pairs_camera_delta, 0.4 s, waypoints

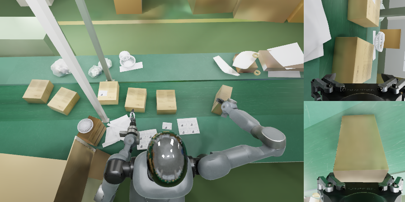R 619 -2 1373, 27 -18 95, -92 -35 19, 88. L -150 106 1317, -3 -57 82, -6 -82 -57, 102. Camera 1336, 0 -49 -87

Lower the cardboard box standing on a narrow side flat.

R: position x=+1 y=-4 z=-5 rotation rx=+0.0 ry=-0.1 rz=+0.0 grip=-40 | L: position x=+0 y=+0 z=+0 rotation rx=-0.1 ry=+0.0 rz=+0.0 grip=-1
